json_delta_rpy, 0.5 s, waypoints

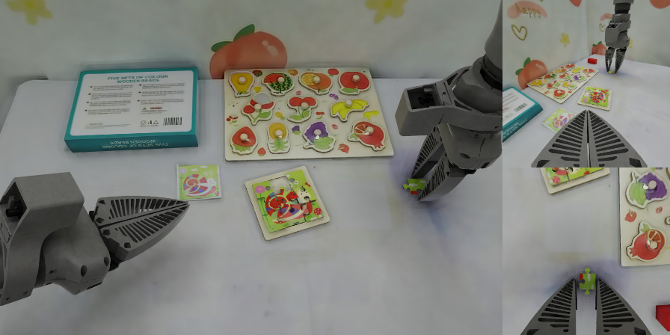R 581 -261 16, 0 0 -100, 100 -4 0, 35. L 503 115 99, 47 -74 -48, -84 -54 0, 0. Camera 256 45 584, 54 -5 -84, -4 -100 3

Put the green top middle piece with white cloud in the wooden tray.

{"right": {"position": {"x": 0.9, "y": 2.6, "z": -1.6}, "rotation": {"roll": 0.1, "pitch": -0.4, "yaw": 0.0}, "grip": 0.19}, "left": {"position": {"x": 0.1, "y": -0.1, "z": 0.1}, "rotation": {"roll": 0.1, "pitch": 0.0, "yaw": 0.1}}}
